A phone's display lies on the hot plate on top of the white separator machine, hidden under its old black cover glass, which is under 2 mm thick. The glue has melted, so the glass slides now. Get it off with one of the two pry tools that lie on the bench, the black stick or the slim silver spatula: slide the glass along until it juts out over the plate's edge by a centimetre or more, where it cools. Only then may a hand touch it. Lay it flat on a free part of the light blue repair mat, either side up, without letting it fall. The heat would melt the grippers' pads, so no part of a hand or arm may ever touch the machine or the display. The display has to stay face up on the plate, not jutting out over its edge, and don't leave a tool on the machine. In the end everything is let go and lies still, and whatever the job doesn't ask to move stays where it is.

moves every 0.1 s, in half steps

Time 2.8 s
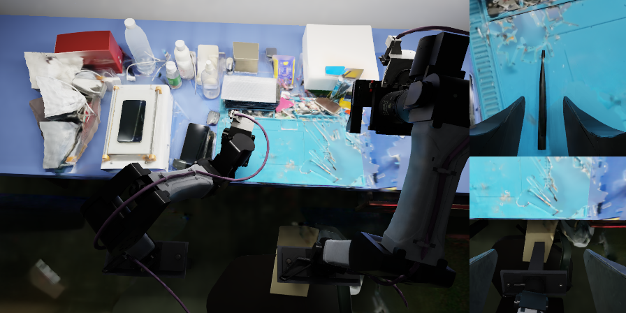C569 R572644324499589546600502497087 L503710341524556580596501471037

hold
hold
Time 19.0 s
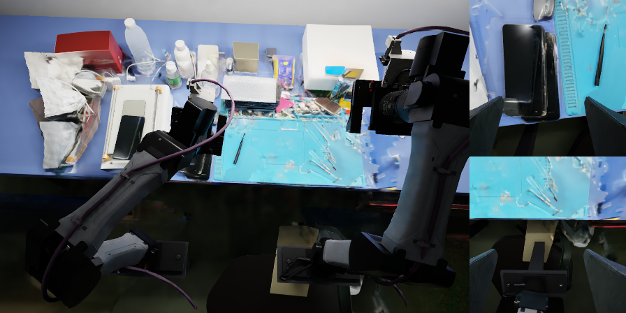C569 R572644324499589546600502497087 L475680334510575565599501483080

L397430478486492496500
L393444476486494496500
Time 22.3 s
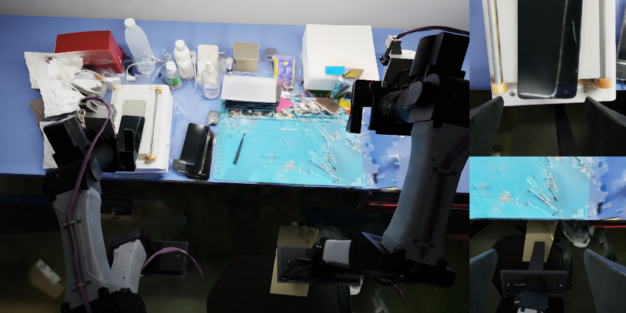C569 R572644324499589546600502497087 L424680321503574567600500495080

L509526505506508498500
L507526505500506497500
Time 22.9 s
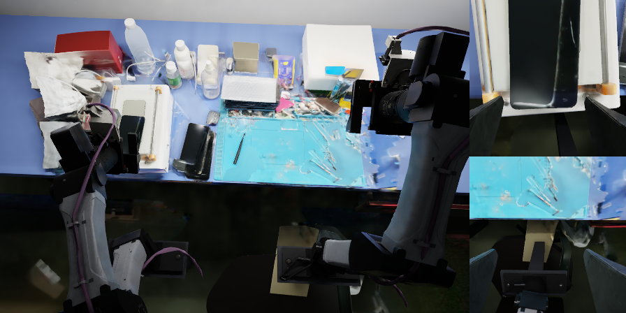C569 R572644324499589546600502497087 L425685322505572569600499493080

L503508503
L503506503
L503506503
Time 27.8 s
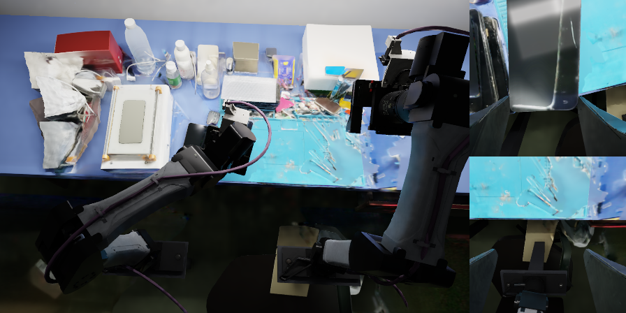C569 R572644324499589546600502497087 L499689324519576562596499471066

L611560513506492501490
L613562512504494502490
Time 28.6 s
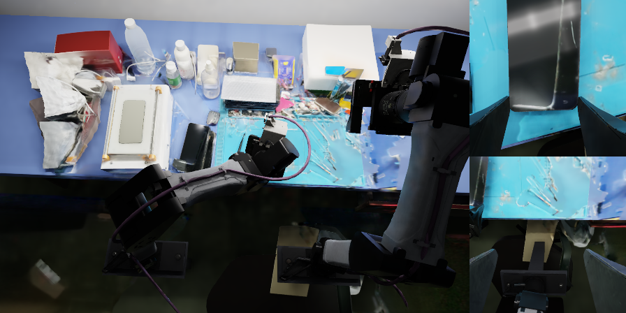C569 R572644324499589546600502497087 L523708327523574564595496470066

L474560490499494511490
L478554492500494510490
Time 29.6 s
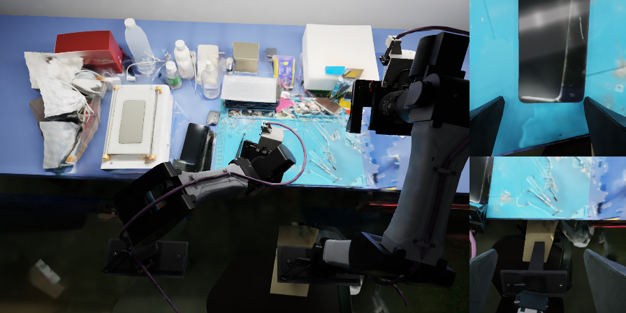C569 R572644324499589546600502497087 L520715326519575564596500472079

L496490498
L499470498
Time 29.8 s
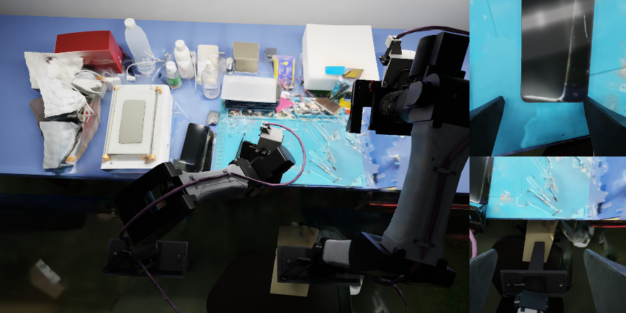C569 R572644324499589546600502497087 L520715326518575564596501473079

L500438497
L504402499
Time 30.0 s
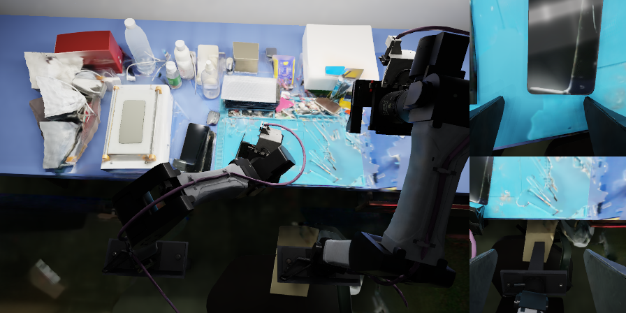C569 R572644324499589546600502497087 L517714324513577562596505473079

L513362497507502492500
L524328498510502484500
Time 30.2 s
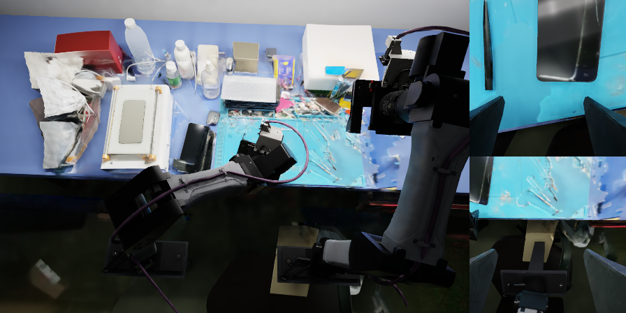C569 R572644324499589546600502497087 L516707323512578561596507473079

L526328497511502481500
L520342496509500482500
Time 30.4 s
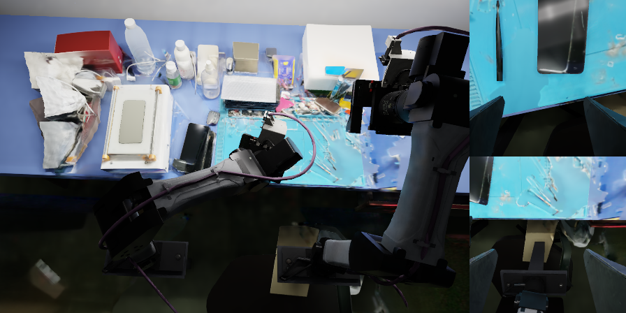C569 R572644324499589546600502497087 L517695322513577562596506472079

L515376496509500485500
L513400497507500487500
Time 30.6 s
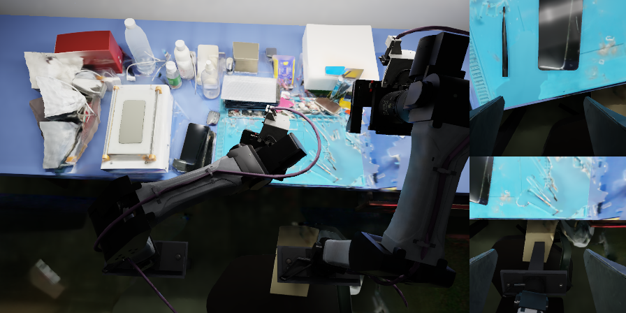C569 R572644324499589546600502497087 L517688321514577562596505472079

L511428501507500487500
L511444504506500488500
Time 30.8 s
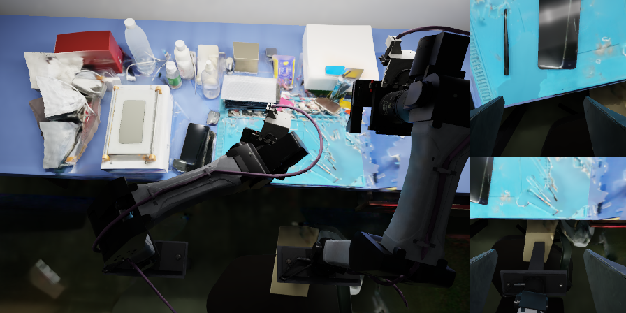C569 R572644324499589546600502497087 L518686321514577563596505472079

L508452504506500488500
L508454504506500488500
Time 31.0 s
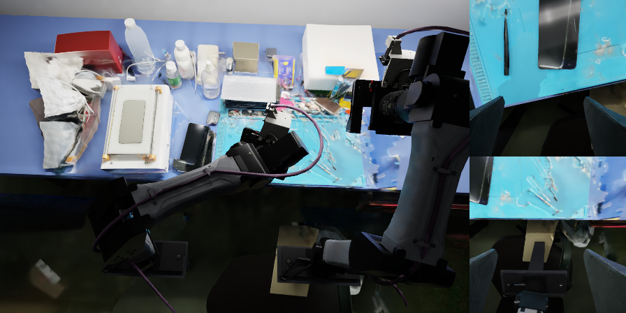C569 R572644324499589546600502497087 L518686321514577563596505473079

L508454504506500488500
L508454504506500488500
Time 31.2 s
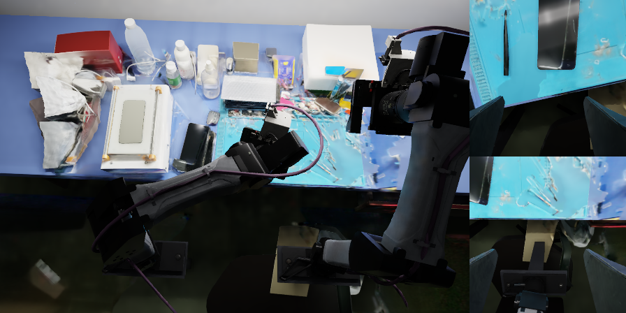C569 R572644324499589546600502497087 L518684321515576563596504473079

L507460502505500491500
L504476502502500493500
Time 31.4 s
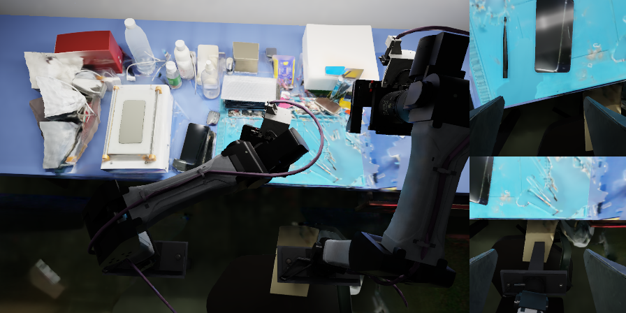C569 R572644324499589546600502497087 L519681322518574565596501473079

L502492499
hold
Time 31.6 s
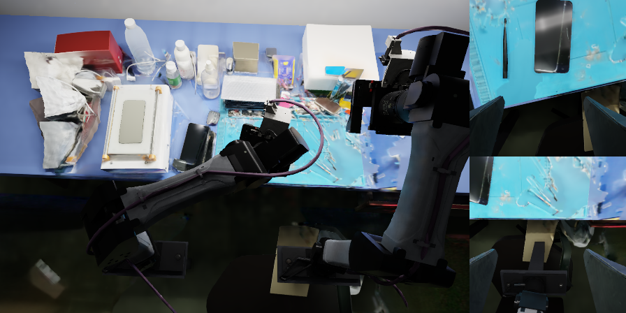C569 R572644324499589546600502497087 L519680321518574565596500473079

hold
hold
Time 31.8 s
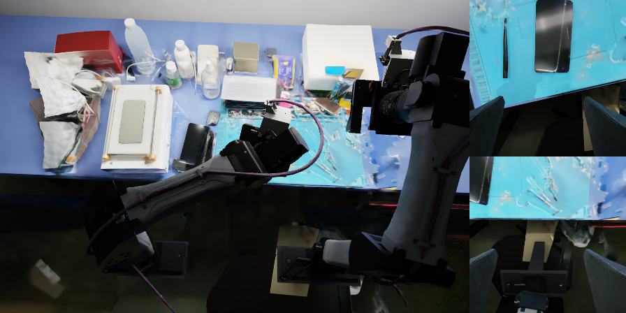C569 R572644324499589546600502497087 L519680321518574565596500473079

hold
hold
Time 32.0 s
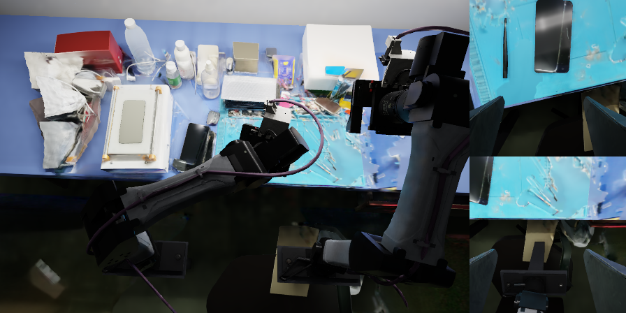C569 R572644324499589546600502497087 L519680321518574565596500473079

hold
hold
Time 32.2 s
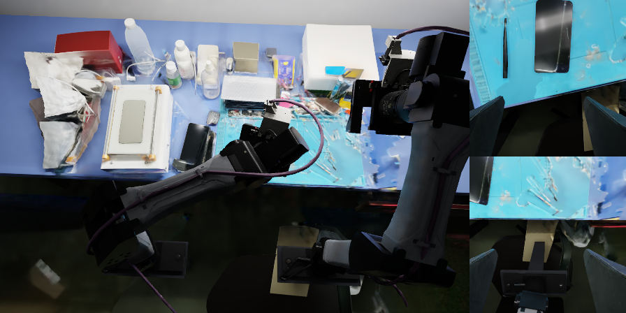C569 R572644324499589546600502497087 L519680321518574565596500473079

hold
hold
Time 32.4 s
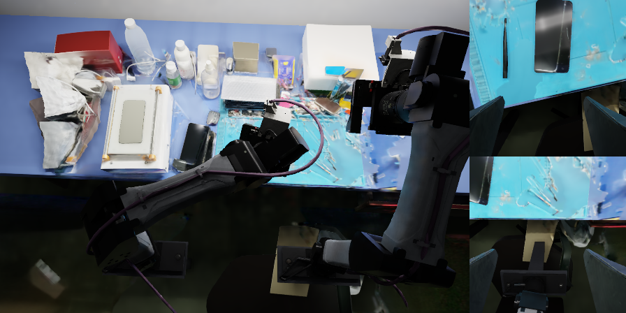C569 R572644324499589546600502497087 L519680321518574565596500473079

hold
hold
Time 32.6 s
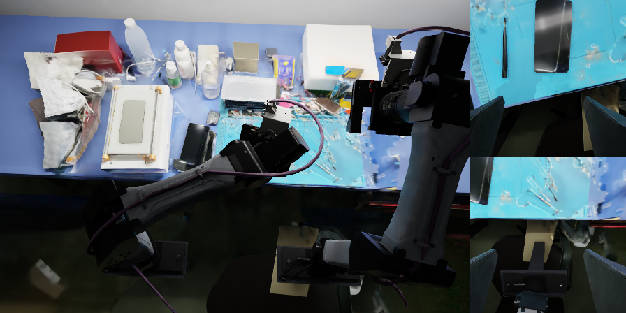C569 R572644324499589546600502497087 L519680321518574565596500473079

hold
hold
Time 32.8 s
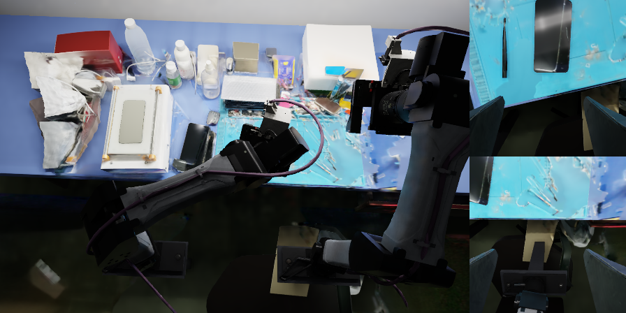C569 R572644324499589546600502497087 L519680321518574564596500473079

done
